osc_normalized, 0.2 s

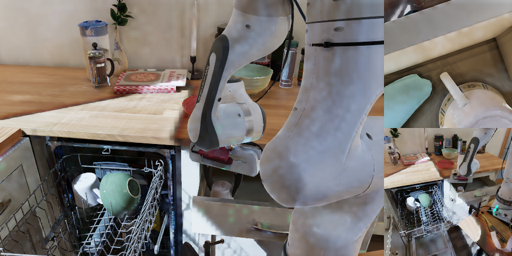R 368 60 -129, -1 -1 -100, 59 80 -1, 65. Camera -340 290 459, 87 -17 -46, -19 -98 0

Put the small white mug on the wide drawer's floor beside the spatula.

[0.000, 0.000, 0.000, 0.000, 0.000, 0.000, 0.42]
